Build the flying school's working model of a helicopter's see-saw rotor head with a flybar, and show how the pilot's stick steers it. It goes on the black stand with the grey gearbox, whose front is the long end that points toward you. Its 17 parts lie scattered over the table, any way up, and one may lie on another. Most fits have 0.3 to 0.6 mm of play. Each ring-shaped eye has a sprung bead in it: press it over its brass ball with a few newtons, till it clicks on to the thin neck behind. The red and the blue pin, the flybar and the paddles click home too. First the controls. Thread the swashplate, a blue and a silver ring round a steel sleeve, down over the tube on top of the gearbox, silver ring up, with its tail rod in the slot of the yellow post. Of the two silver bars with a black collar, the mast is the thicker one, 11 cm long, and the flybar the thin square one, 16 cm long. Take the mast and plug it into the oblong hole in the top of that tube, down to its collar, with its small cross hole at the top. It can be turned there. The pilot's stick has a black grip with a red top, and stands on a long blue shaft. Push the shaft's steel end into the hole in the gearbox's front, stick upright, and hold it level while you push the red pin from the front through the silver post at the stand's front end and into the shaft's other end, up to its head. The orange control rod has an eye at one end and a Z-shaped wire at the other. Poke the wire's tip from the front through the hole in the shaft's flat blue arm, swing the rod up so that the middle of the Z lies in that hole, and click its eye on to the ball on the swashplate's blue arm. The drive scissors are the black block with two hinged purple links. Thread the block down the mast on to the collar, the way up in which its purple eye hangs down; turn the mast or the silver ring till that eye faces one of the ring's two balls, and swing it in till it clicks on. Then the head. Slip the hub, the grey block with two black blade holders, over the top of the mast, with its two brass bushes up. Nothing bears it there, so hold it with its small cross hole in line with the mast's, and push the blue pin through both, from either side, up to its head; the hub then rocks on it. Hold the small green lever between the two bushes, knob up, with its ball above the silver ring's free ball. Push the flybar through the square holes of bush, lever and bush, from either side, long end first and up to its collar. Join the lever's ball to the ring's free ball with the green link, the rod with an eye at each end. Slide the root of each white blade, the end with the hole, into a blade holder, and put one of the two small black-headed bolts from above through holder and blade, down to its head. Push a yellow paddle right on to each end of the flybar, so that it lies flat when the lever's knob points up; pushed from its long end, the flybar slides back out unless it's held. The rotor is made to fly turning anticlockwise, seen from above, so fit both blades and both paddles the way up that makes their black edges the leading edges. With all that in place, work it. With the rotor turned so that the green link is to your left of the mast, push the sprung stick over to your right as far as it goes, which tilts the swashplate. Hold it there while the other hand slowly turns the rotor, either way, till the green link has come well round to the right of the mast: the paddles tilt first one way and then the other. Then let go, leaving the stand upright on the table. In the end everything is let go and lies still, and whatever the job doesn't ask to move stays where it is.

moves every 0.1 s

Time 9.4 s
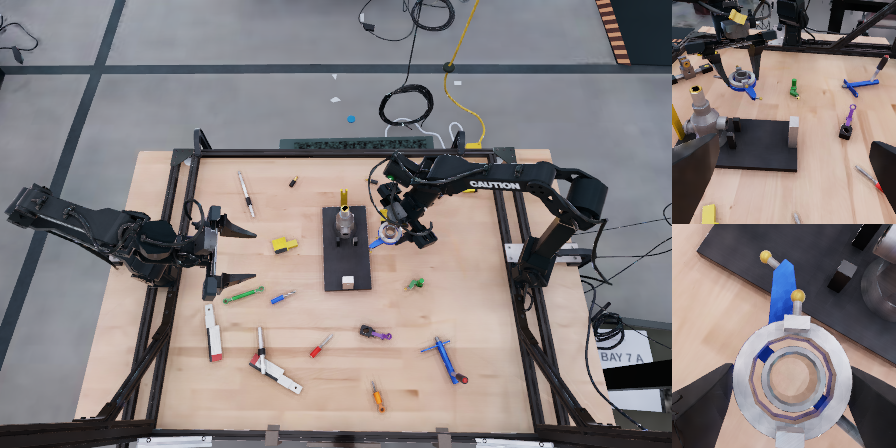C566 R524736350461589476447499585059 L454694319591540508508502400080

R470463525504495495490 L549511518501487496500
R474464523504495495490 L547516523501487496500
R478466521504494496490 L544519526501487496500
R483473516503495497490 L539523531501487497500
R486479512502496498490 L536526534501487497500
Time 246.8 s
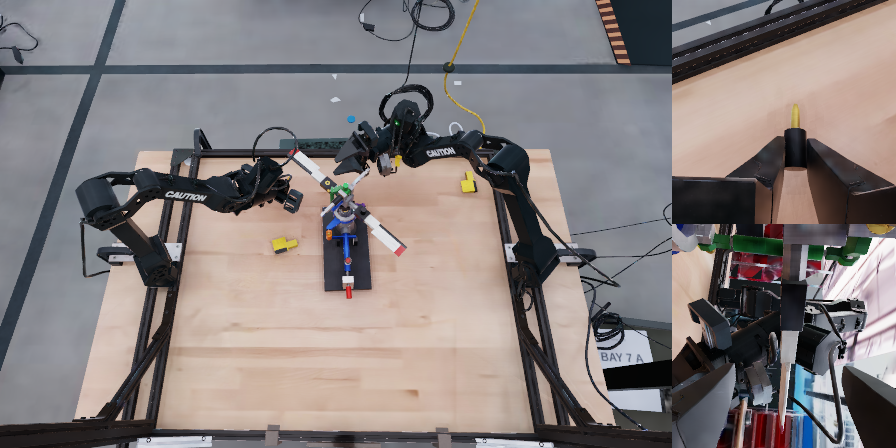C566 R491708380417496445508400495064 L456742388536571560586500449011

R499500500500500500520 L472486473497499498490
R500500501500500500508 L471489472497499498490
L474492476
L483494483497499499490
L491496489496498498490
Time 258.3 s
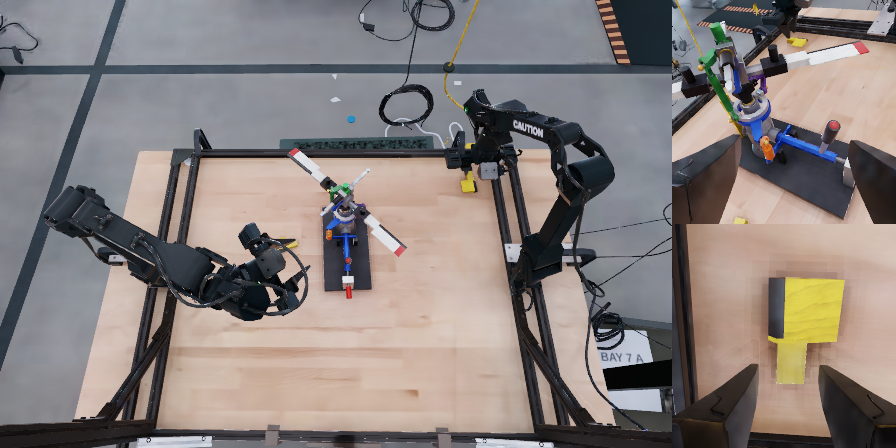C566 R586750399499600499400499493033 L475694320569548554550523417057

R499516499
R500512499
R500507500
R500505499
R500502500500500500467
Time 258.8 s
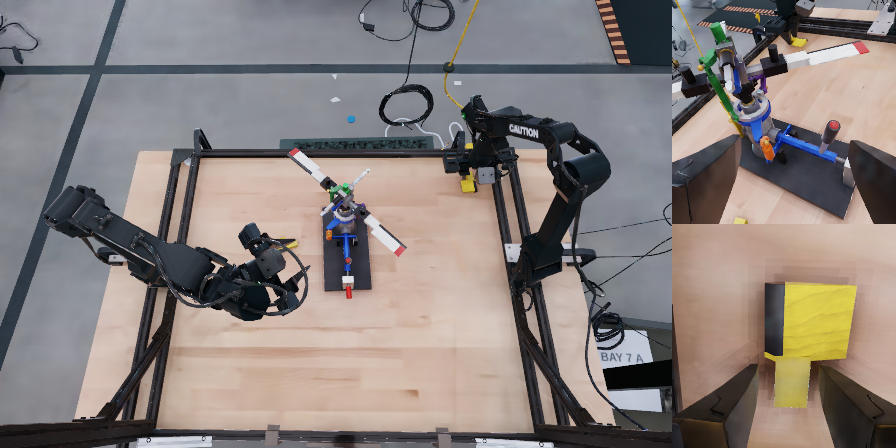C566 R586754399499600499400499493026 L475694320569548554550523417057

R500501499500500500467
R500501499500500500480
R500501499500500500484
R500501499499500500484
R500500500499500500484
R500494500
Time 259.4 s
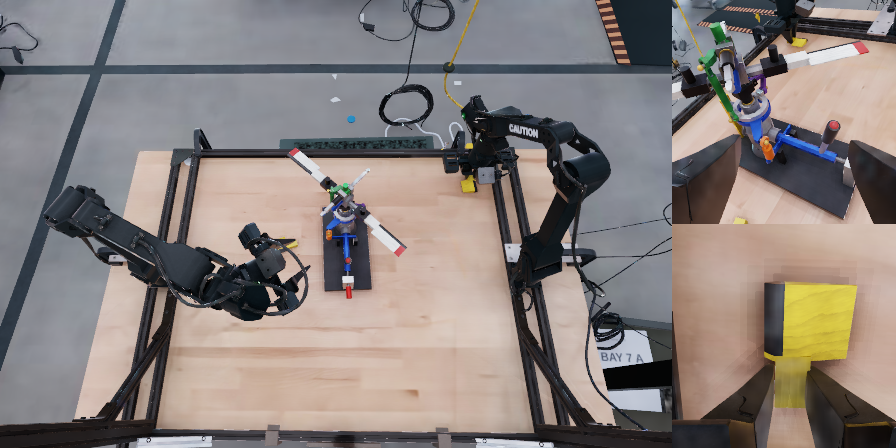C566 R586754399499600499400499492016 L475694320569548554550523417057

R500489500
R499480501
R500474501
R500476500
R500482500
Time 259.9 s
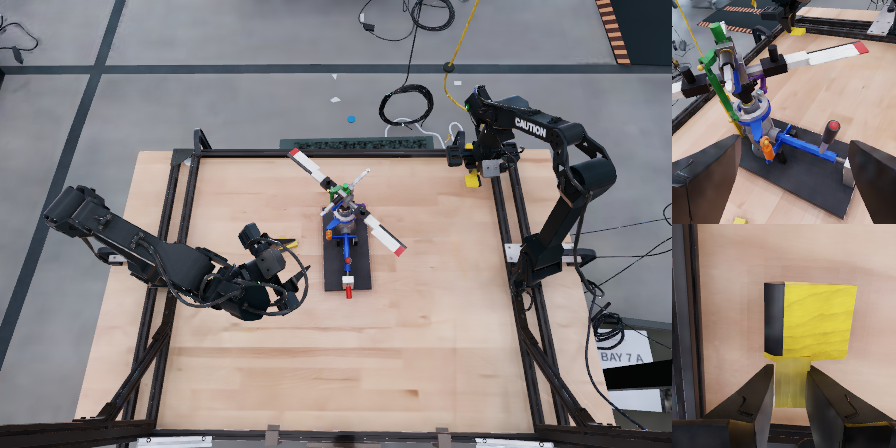C566 R586745398500600498400500493016 L475694320569548554550522417057

R500490500
R500496501
hold
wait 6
R500493496 L509505503502498498500
R500486493 L518509507503497497500
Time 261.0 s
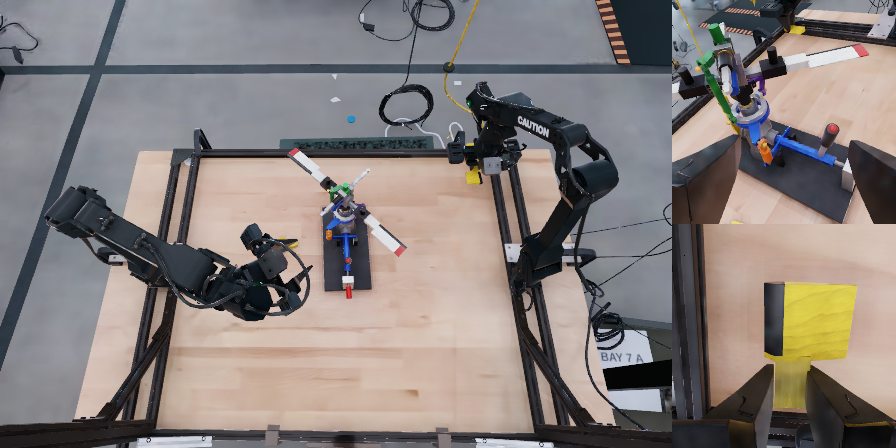C566 R586742398499600499400499492016 L477695320569546556552522417057

R501475487501501500490 L526515514506496496500
R502468483 L529519518508495495500
R501469484501502500490 L522516515507495496500
R499475486500503500490 L514510511504497497500
R493483492501504501490 L506503505
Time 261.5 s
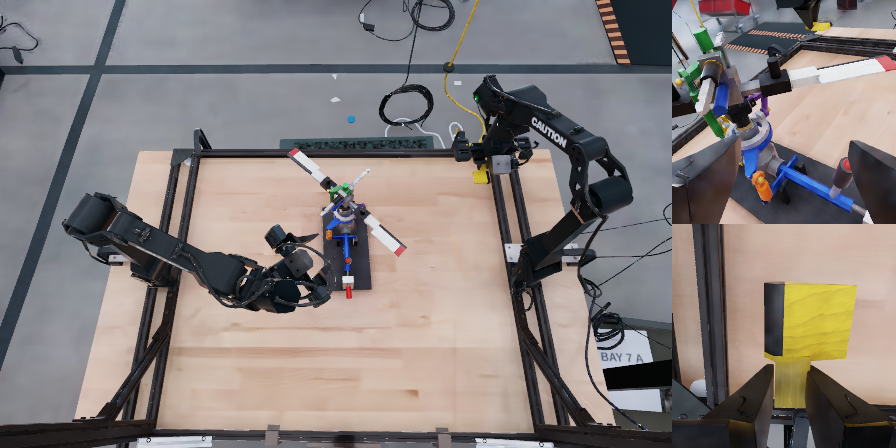C566 R585728391499600499400499496016 L488702327568536564559526423057

R487486496501504501490 L502501502
R476487498502507501490
R468486498503510501490
R458484496503513502490
R453481494504515503490
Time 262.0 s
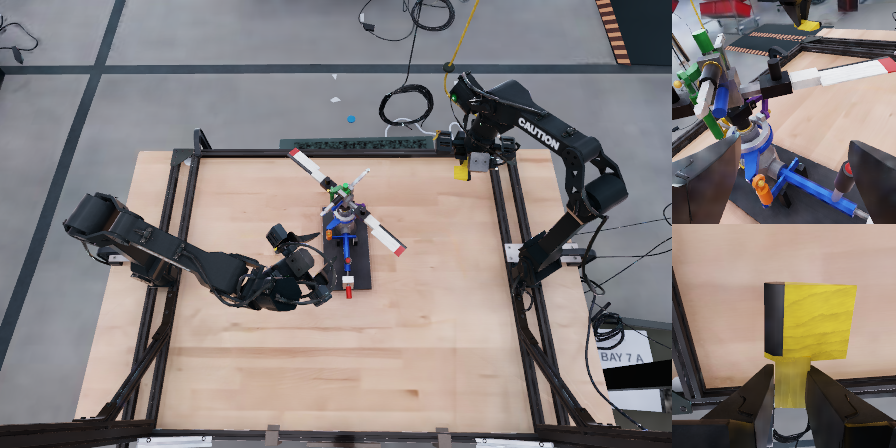C566 R573722390498600504400498509016 L488703327568536564559527423057

R450480489503515504490
R450480486503515504490
R451481481503515505490
R452482477503515506490
R455482474502514506490
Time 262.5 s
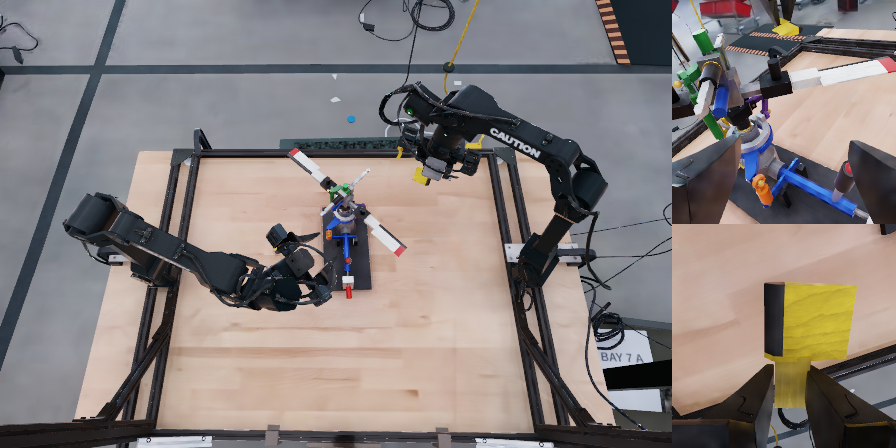C566 R546712381493599511407489536016 L488703327568536564559527423057

R457482471501514506490
R459482467500514507490
R460482463499514508490
R464483460498514508490
R466484459498513508490
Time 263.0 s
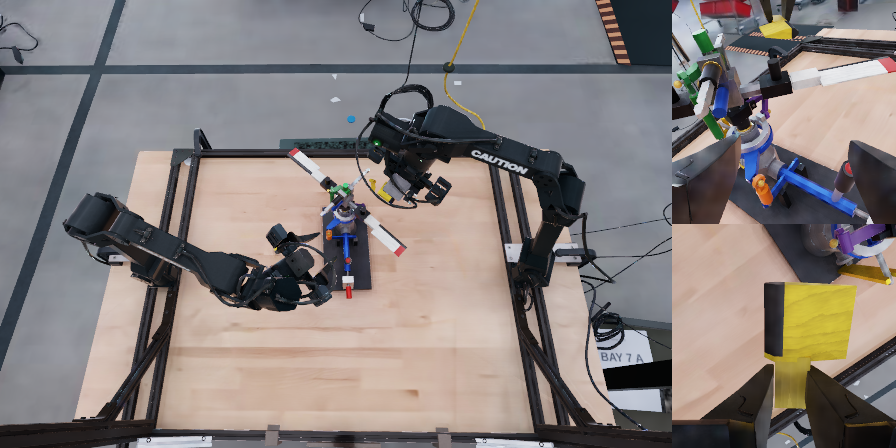C566 R527704365485598514419480555016 L488703327568536564559527423057

R471484458498512507490
R473485457497512507490
R479488462497510506490
R483489468497509506490
R488496479498506504490
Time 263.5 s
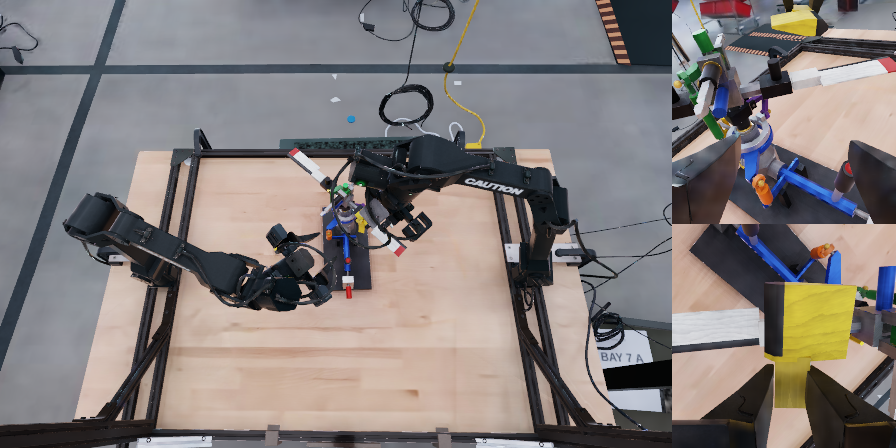C566 R515697344477596514435474571016 L488703327568536564559527423057

R489501485498504502490
R485512491499502501490
R481519495499502501490
R478525496
R477527496499502501490
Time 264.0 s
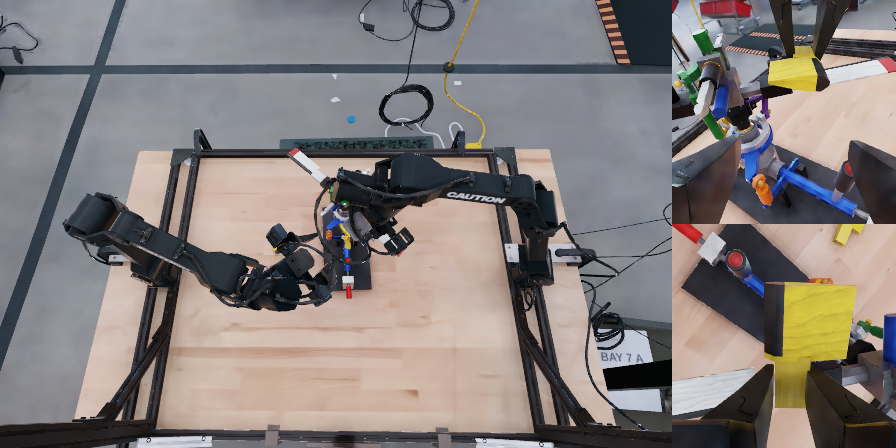C566 R506704340476596513438474574016 L488703327568536564559527423057

R483521496
R489514497
R495506500
R499503500
hold
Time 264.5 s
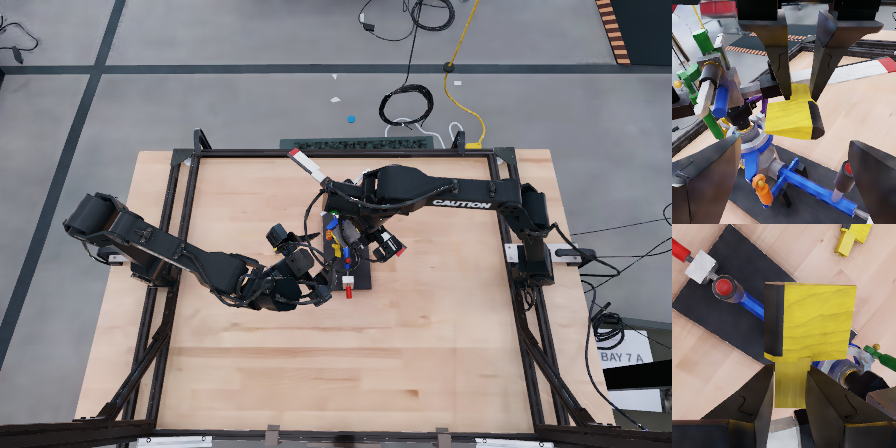C566 R502710339475596513439474575016 L488703327568536564559527423057

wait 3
L505503504
L509504507
L513506511
L513506511
L511505509
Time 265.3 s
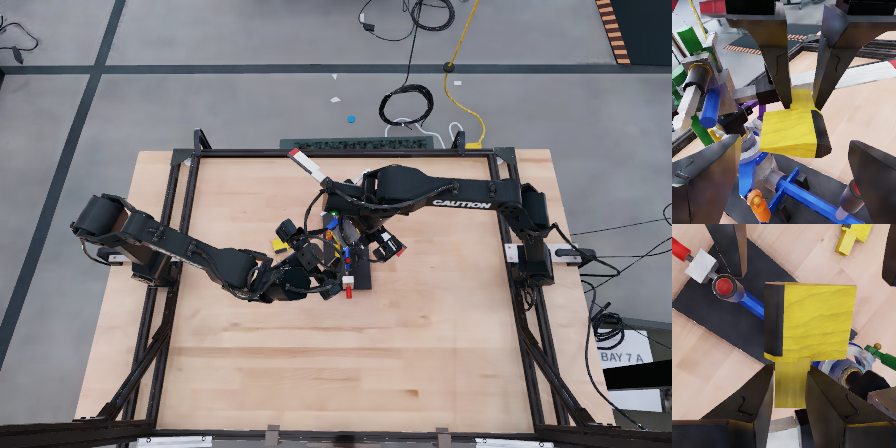C566 R502710339475596513439474575016 L493705331568536564559526424057

L509503507500499500500
L505502504
L505502504
L505502504
L505501504
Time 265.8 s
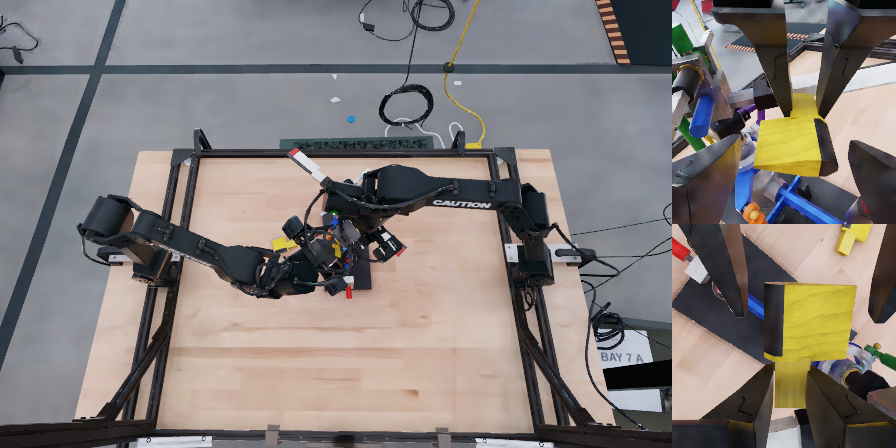C566 R502710339475596513439474575016 L495707334567536565559527424057

L504501503
L504501502
L502501502
L503501502
L503502503
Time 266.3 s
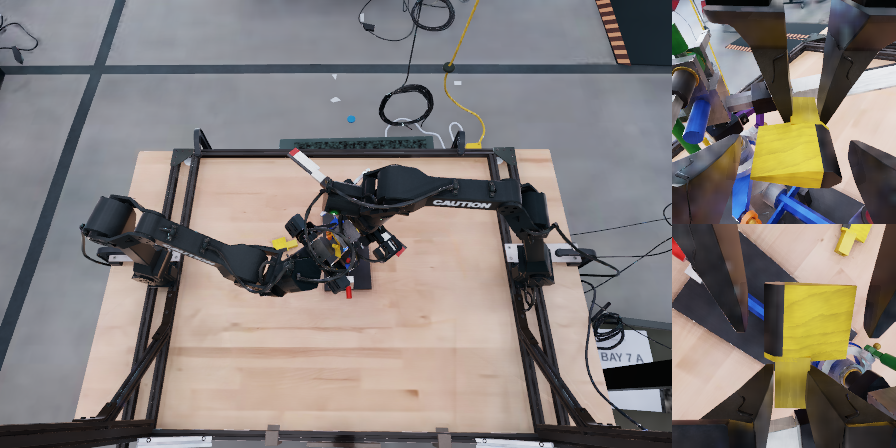C566 R502710339475596513439474575016 L497707335567536565559527424057

L503500501
L501499500500500500460
L500500500500500500460
L500500500500500500460
L500500500500500500460
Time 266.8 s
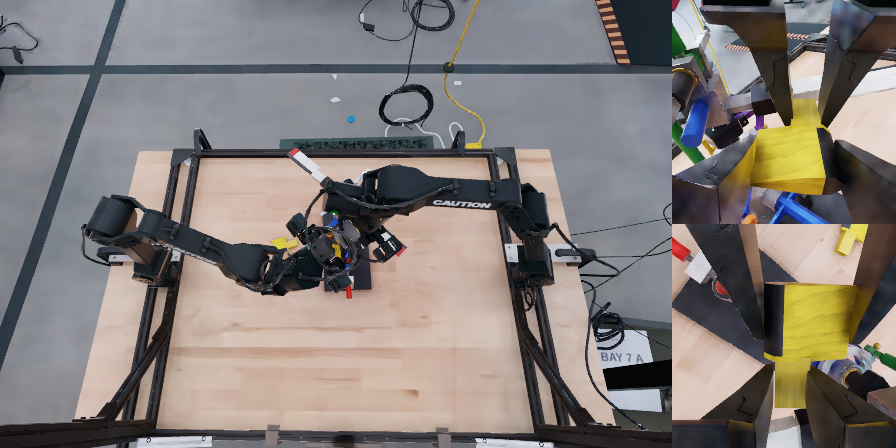C566 R502710339475596513439474575016 L497707336567536565559527424040

L500500500500500500460
L501499500500500500460
L500500500
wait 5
R500500500500500500517
R500501500500500500517
R500500501500500501514
hold
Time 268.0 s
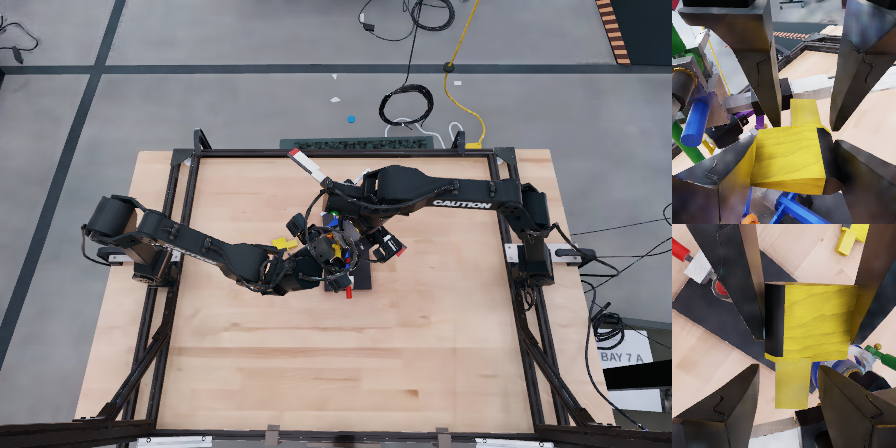C566 R502710339475596513439474575032 L497707336567536565559527424040

hold
hold
hold
R503489498
R506478497
R507473497
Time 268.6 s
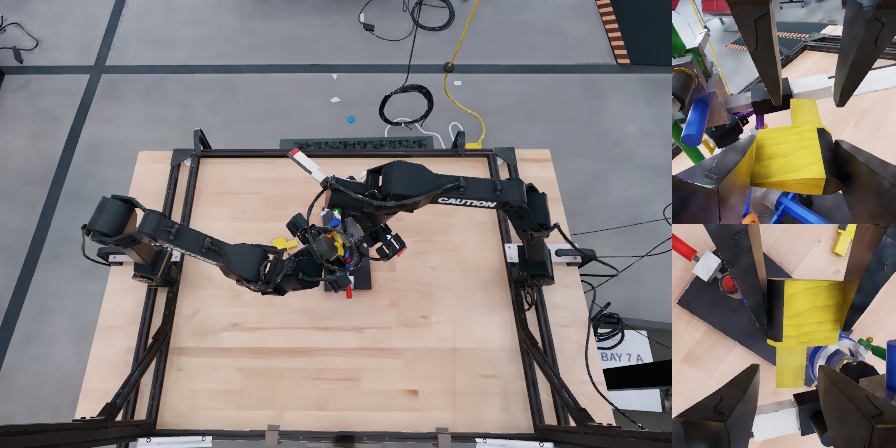C566 R504704339475596513439474574032 L497707336567536565559527424040

R508474496
R504485497
R502496499
hold
hold
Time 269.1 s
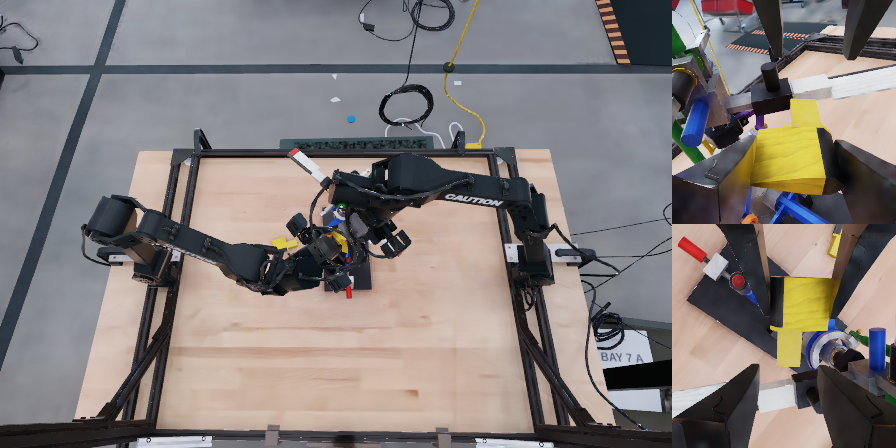C566 R505699338474596513439474575032 L497707336567536565559527424040

hold
hold
R500500500500500500540 L494499499499500499490
R500500501500500500540 L488498498499499498490
R500500501500500500534 L475495498498497496490
R500500500500500500514 L466494498498496494490
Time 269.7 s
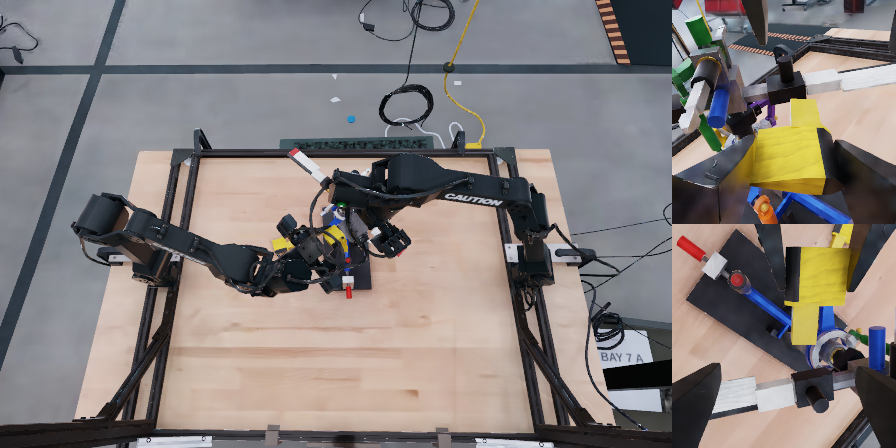C566 R505699338475596513439474575073 L492706335567535566561524425040

R500500499500500500505 L463494499498496494490
L465496499498496494490
L474496500497497494490
L481496502497497493490
L489494504497496492490
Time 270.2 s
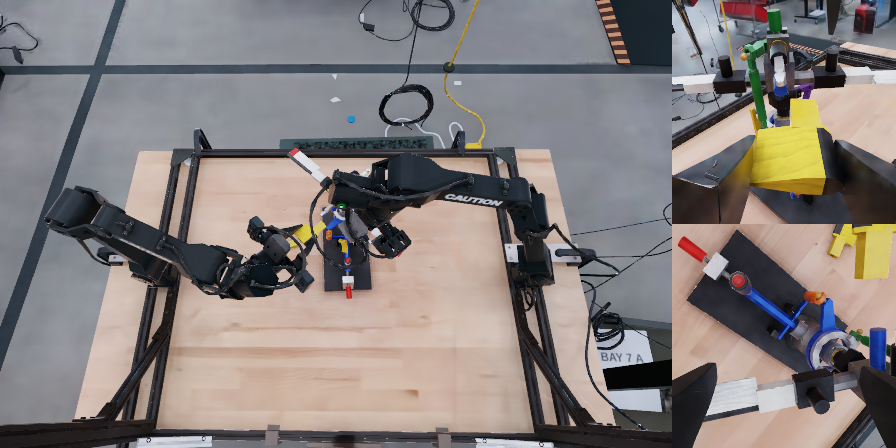C566 R505699338475596513439474575078 L478704335566531568568514428040

L493492504496495490490
L496494503496496491490
L497496503497497493490
L499498502499499497490
hold
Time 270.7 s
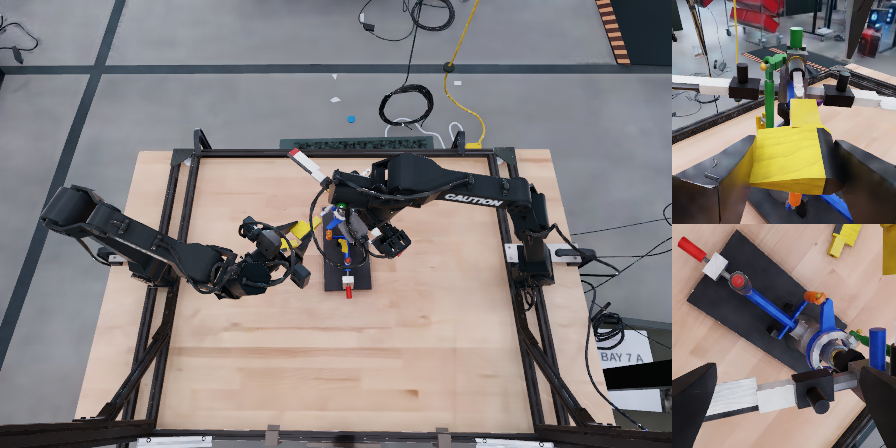C566 R505699338474596513439474575078 L476701336566526570573502431040

hold
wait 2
L499498500
L498498500499501500490
L500498501
L502499502
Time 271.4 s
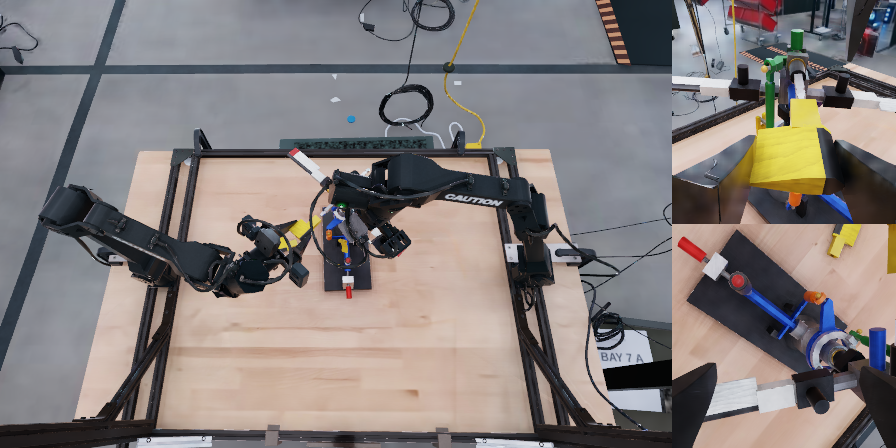C566 R505699338474596513439474575078 L475700336567526570572501431040

L503500504
L504500504
L504500504
L503499503
L503499503
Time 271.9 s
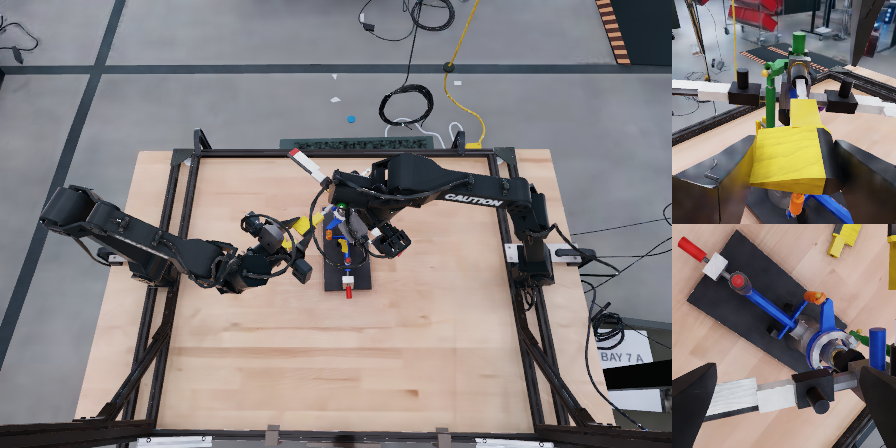C566 R505699338474596513439474575078 L477700338567526570572501431040

L503499503
L502500502
hold
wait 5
L501500500
L502499502500500499490
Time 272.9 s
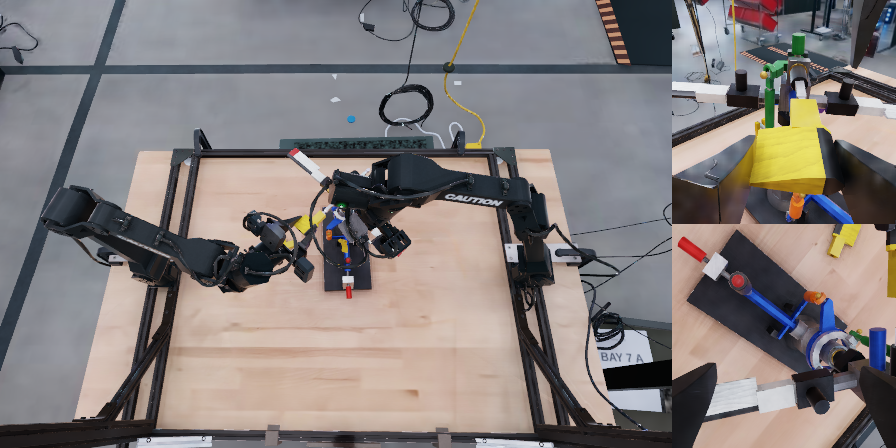C566 R505699338474596513439474575078 L478700339567526570572501431040

L504500504499500498490
L505500506
L503500504
L503499503
L503500503499500500490
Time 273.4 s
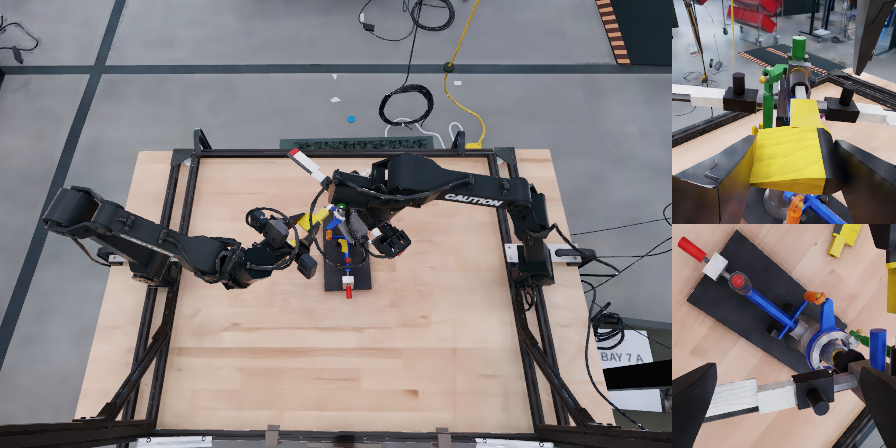C566 R505699338474596513439474575078 L480700341567526569572499431040

L504499504
L503500503
L503500503
L503500503
L502500502
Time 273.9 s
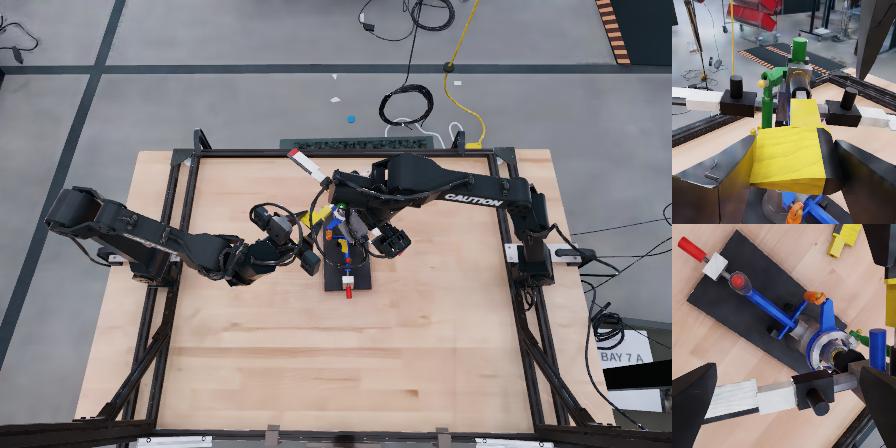C566 R505699338474596513439474575078 L481700342567527569572498431040

hold
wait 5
L500499500499500500518
L500499500499500500518
L500500500500500500515
hold
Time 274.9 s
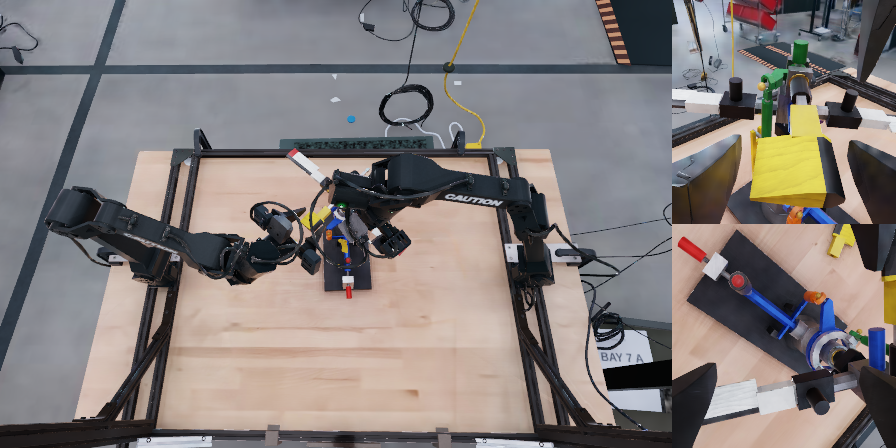C566 R505699338474596513439474575078 L481700342567527569572498431056

hold
hold
hold
R497502498504501503490 L497499497
R494504497508502505490 L494497494
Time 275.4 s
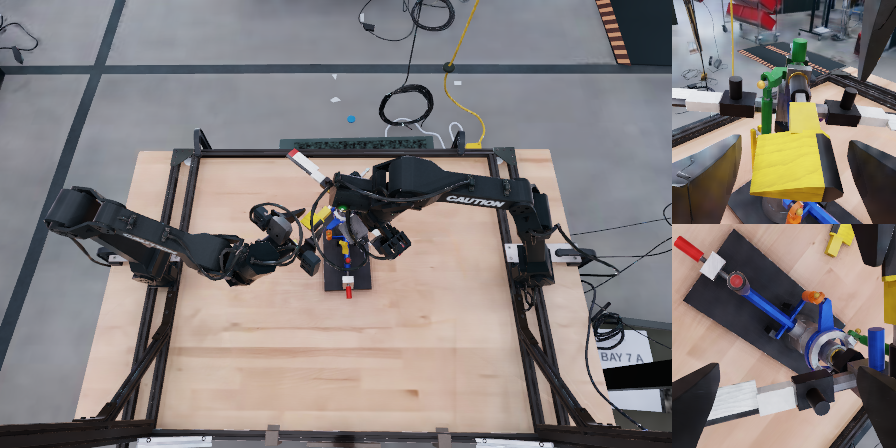C566 R505700337473595516440470574072 L481700341567527569572499431056

R489506491514503511484 L489496488
R486508487518505515489 L486496485
R488508484519506518485 L486497487500500501500
R493505484518506519490 L488498492500501502500
R495504485514505517494 L488503500500502505500
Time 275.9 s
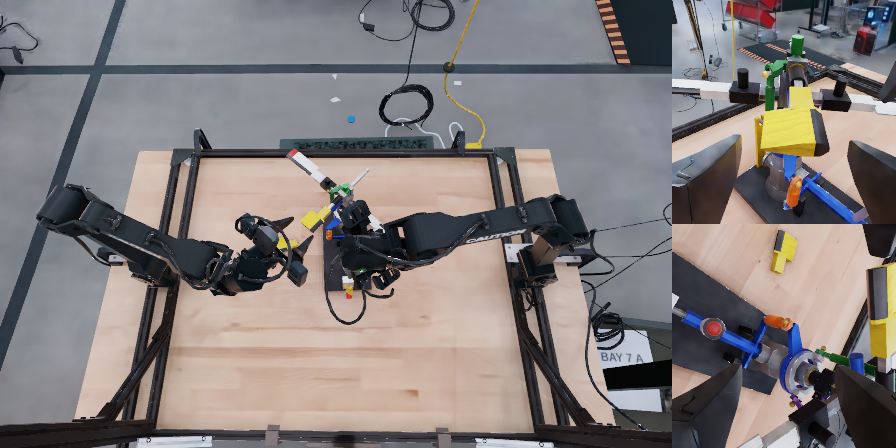C566 R500703330452575545458435563050 L474698336567528569571500430056

R494503485511504514500 L487509506499503508500
R489503483510502513500 L482517512497505513495
R484504479511501513500 L477524514496508517495
R482505476511501513500 L471527514495508519495
R484507474511501513500 L468528512493508519500
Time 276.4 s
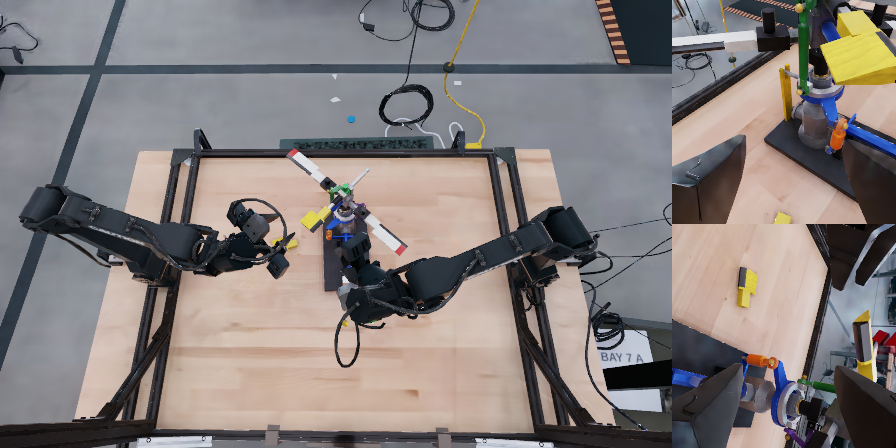C566 R493705320438552559477416550050 L463708342564549559562512423051

R489505480508501510500 L472528509493507516500
R494504488506501506500 L477527506493506514500
R497501495502500503500 L483530506493506513500
R499501498 L487534506491506512500
L488540504488507512500
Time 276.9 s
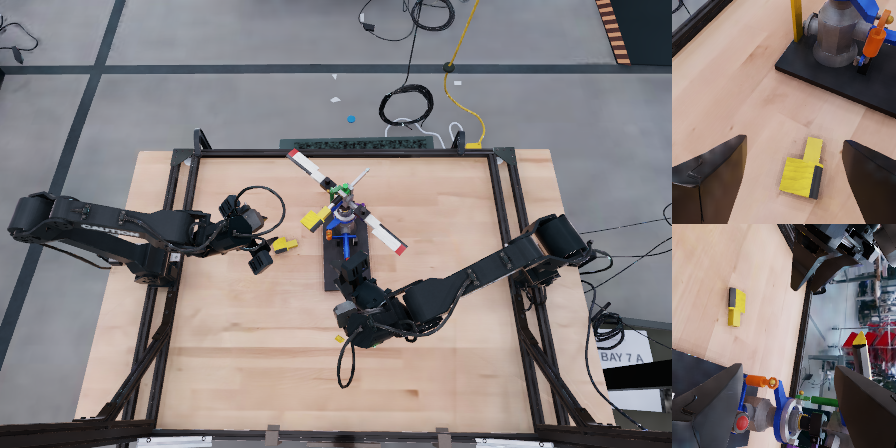C566 R491707316434543562484412544050 L453724346555571544550514414050

L487545502485508513500
L486542501485508512500
L486536499486508509500
L490524499490505505500
L494514498493503503500
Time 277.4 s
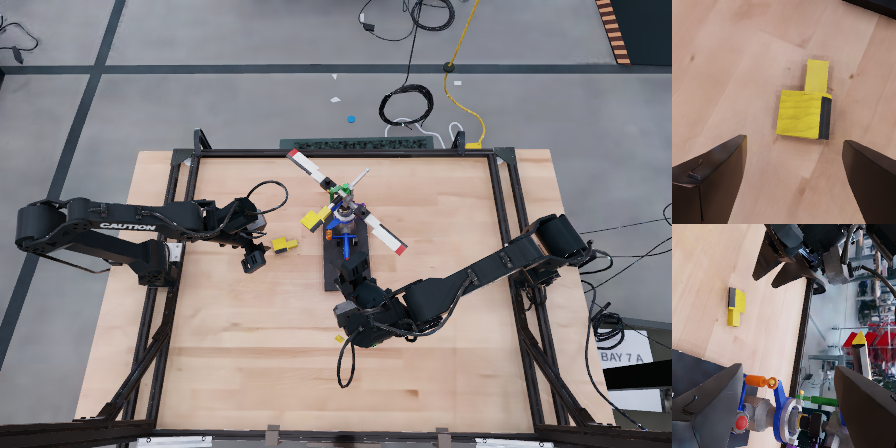C566 R491707316434543562484412544050 L447740346546586521539502408050

L497506499497501501500
hold
hold
hold
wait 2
L503503501500501500504
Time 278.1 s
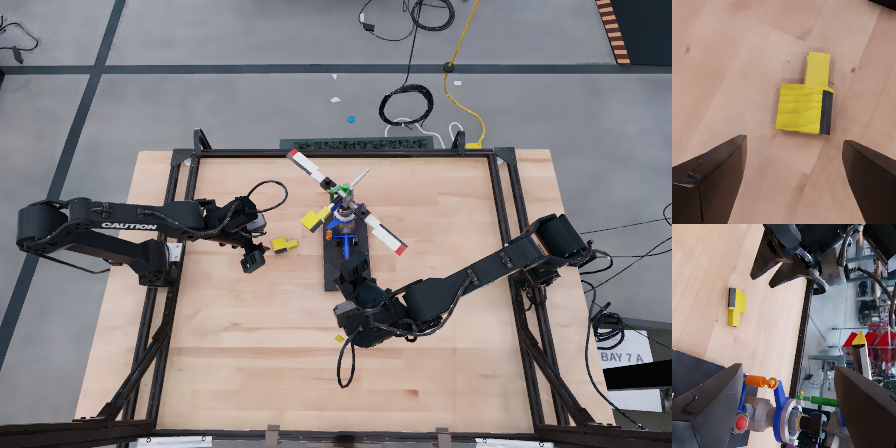C566 R491707316434543562484412544050 L447741346546587519538500408051

L506507500500503500500
L511514500500505500506
L515519499500506500500
L515519501500505500500
L512517501500505500500
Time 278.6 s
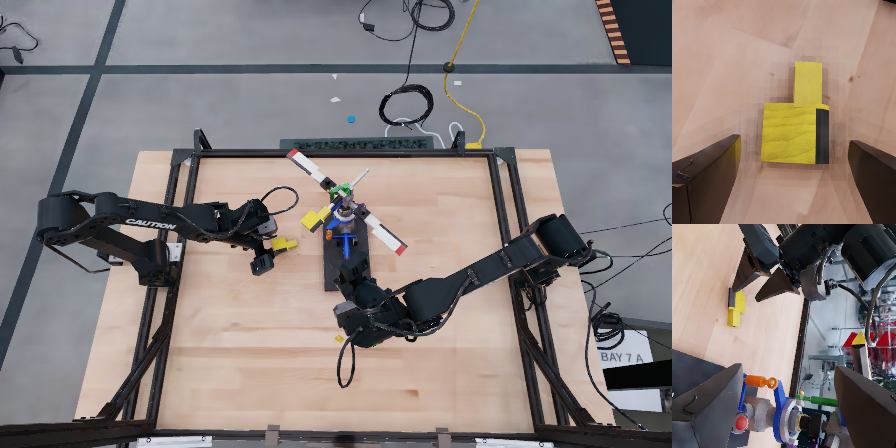C566 R491707316434543562484412544050 L452748346547587516532500405057

L508514501
L506510501
L503507501
L502505501
L501502501500500500460
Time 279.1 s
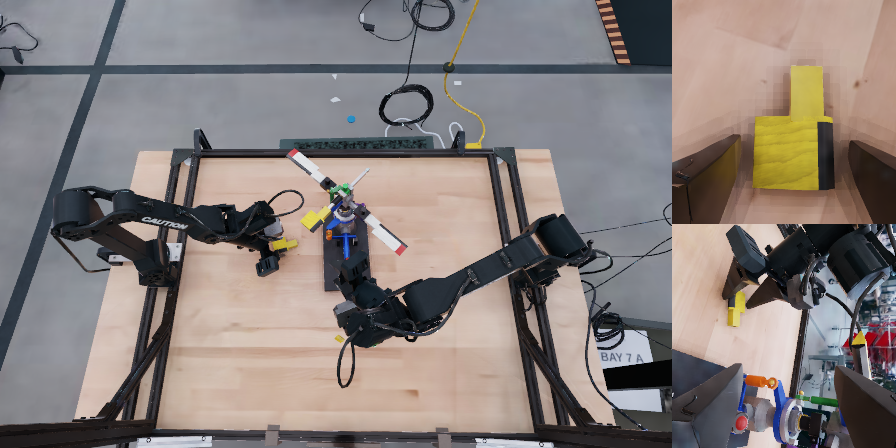C566 R491707316434543562484412544050 L455753346547587514529500404057

L500501500500500500460
L499501500500500501460
L499501500500499501460
L500500500500500500460
L500500500500500500460
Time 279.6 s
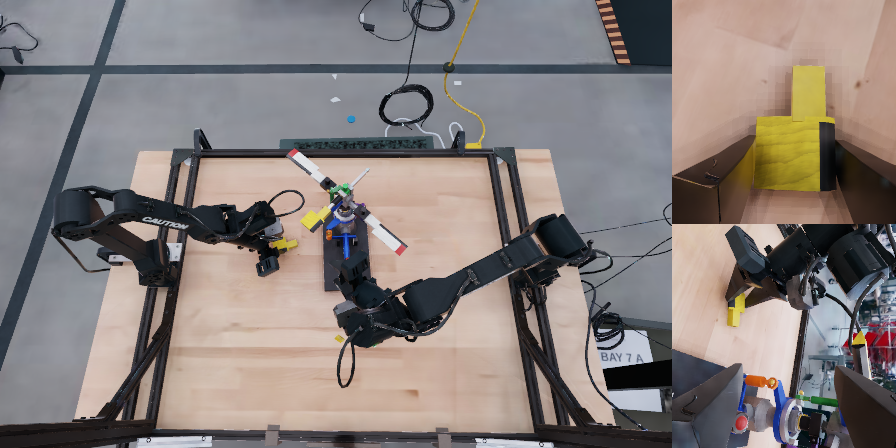C566 R491707316434543562484412544050 L455753347547587514529500404040

L497495499
L494491498
L491484497
L489478496
L490481497
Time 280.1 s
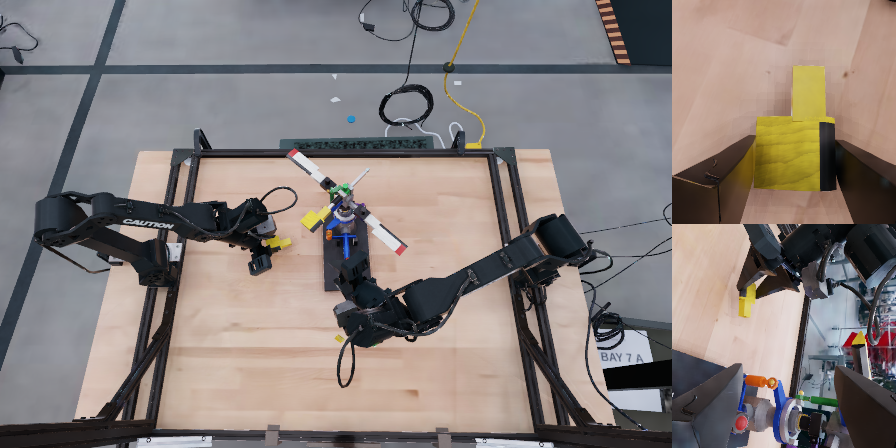C566 R491707316434543562484412544050 L451746345547587514529500404040

L492486498
L497492499
L499496500
L500499500
hold
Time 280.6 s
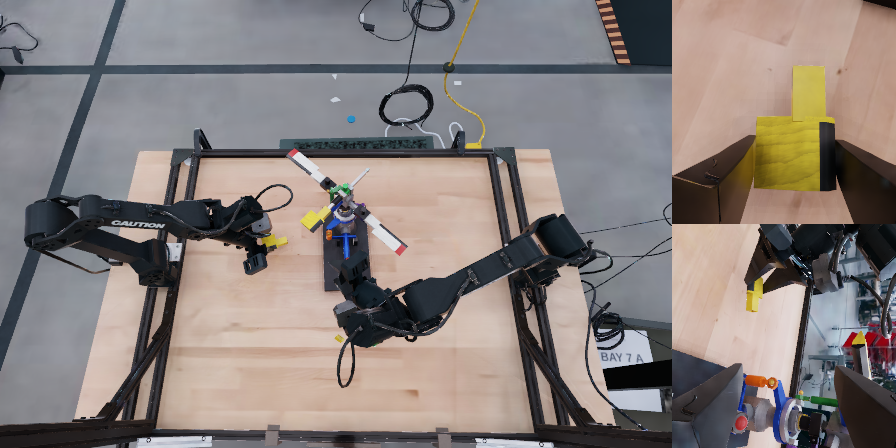C566 R491707316434543562484412544050 L449743345547587514529500404040

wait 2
R502501500499497499500 L504495496500504500490
R503502500497494497500 L507489492501507500490
R505503499494488495500 L512478483503515499490
R507504498492483493500 L516469475504521498490
R505505496493480494500 L516463470505524497490
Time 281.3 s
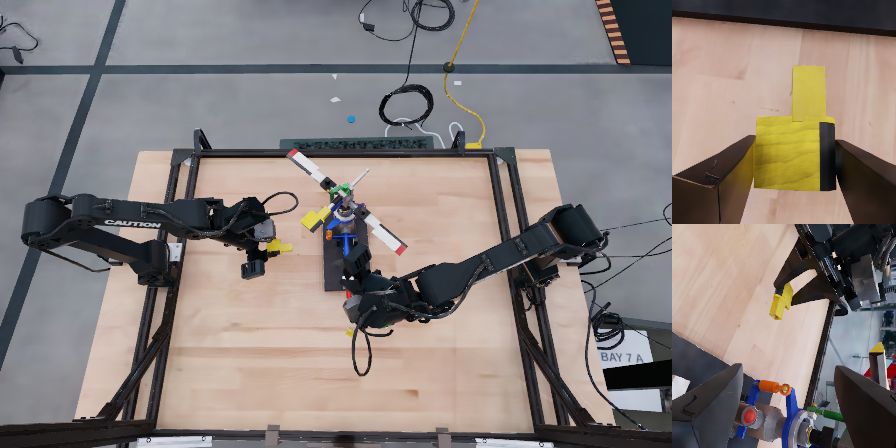C566 R493708315428553545469418548050 L455734337551586507507504400040

R502506493493480495500 L514462468505525497490
R496507491494478497500 L512465470504523497490
R491508489494475498500 L510469472504521497490
R490505488495473501500 L513475474504519496490
R491502487496472504500 L516481475504518497490
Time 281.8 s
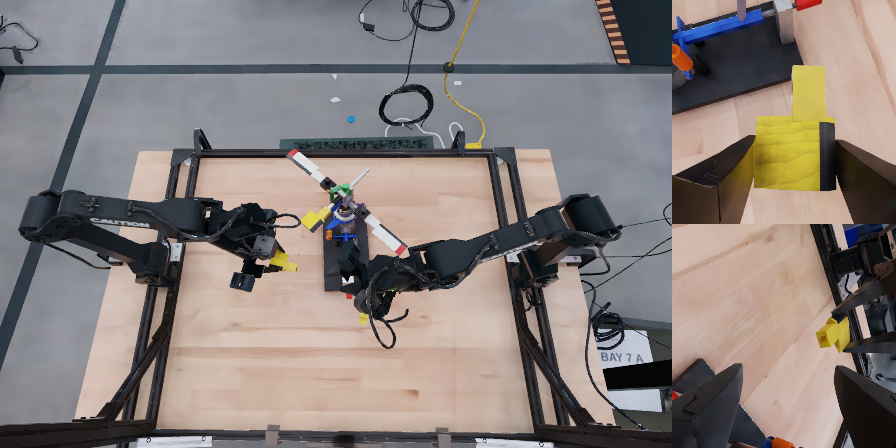C566 R491712311419558507448424540050 L461719323555583493470511405040

R495499488498471506500 L523484471504519497490
R497495488499471508500 L527484467504520496490
R501491489500473511500 L528485462504522495490
R504489490500474512500 L528486459504523495490
R505489490501475513500 L524489463504520496490
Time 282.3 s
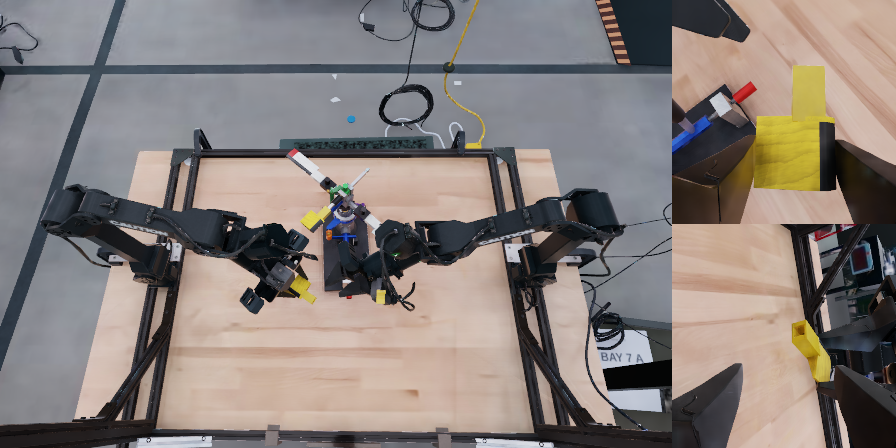C566 R490708305417544465448416517050 L474712306555580478440520423040

R506490492503477513500 L520490468503516496490
R503494491503479514500 L512494479502511497490
R499498491503480514500 L507496487501507498490
R498501491503480515500 L503498495
R498502493504481515500 L502499498
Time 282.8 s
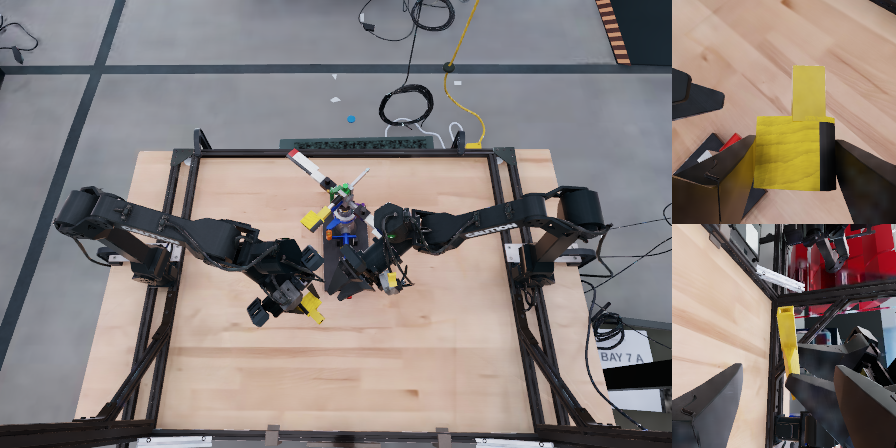C566 R491706301426526438468405498050 L479710298554579472430524433040

R499503495503486512500
R499502496502491508500
R500501498500496504500
hold
hold
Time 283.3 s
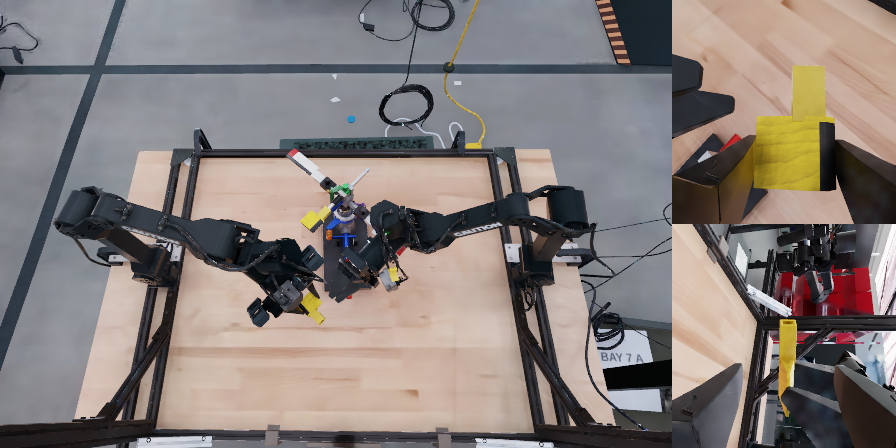C566 R491706300431520430479403493050 L479710298554579472430524433040

hold
hold
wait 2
R495501495500500500480
R491502490501500500480
R487503487501500500486
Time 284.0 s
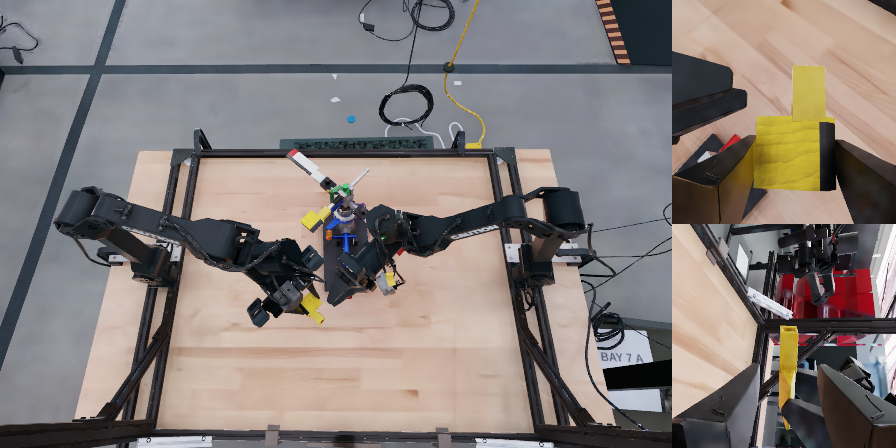C566 R489707298432520430478403493032 L479710298554579472430524433040

R487502488
R488503489
R491501490
R495501496
R496501497
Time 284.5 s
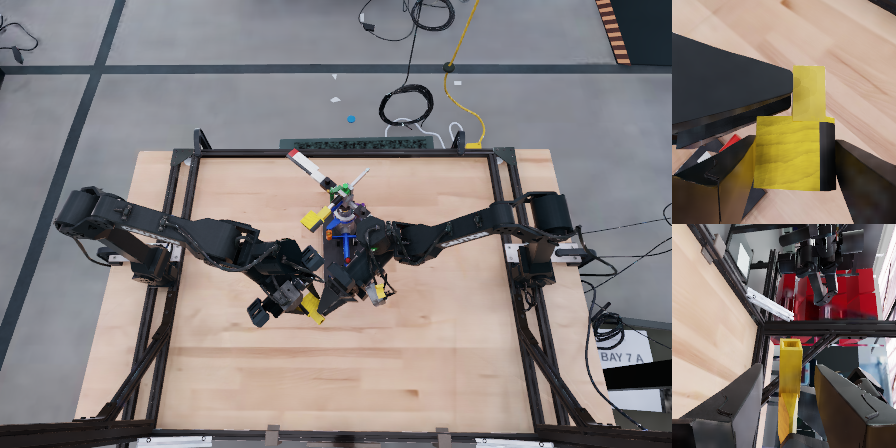C566 R484709293432521430478403492028 L479710298554579472430524433040

R495501496
R495500496
R496500496
R496500497
R497501498
